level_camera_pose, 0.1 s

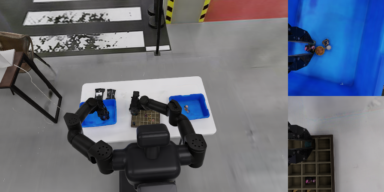R -85 1394 617, -4 100 6, 100 5 -8, 17. L -339 1415 582, 0 100 0, 96 0 28, 26. Camera 1437, 0 87 50, 100 0 0
R479848404496600506600505492017 L415854396500600500596500528026

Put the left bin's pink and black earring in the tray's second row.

R479848404496600506600505492011 L415854396500600500596500528024
